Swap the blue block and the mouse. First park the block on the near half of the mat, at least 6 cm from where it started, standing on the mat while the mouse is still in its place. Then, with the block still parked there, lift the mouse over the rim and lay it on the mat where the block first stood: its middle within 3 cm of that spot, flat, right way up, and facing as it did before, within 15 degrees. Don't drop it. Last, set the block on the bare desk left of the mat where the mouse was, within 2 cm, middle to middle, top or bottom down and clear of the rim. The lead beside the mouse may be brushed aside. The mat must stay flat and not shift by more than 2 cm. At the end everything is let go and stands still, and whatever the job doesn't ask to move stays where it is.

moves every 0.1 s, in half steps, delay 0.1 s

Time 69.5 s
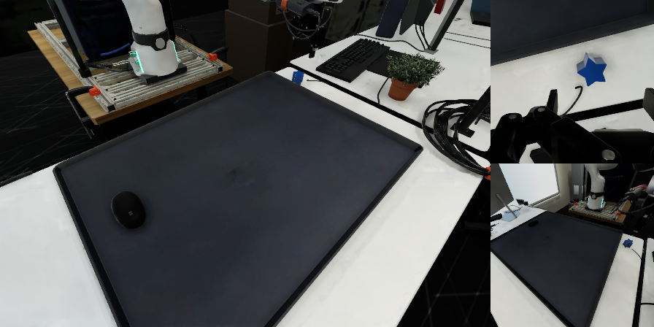C547 R558590470500600500453500588087e461456462

hold
hold
hold
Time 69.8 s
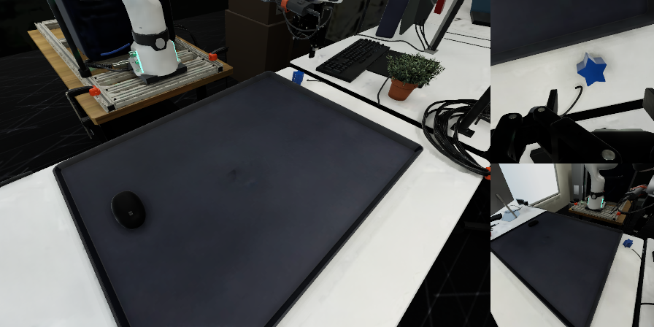C547 R558590470500600500453500588087e461456462

done
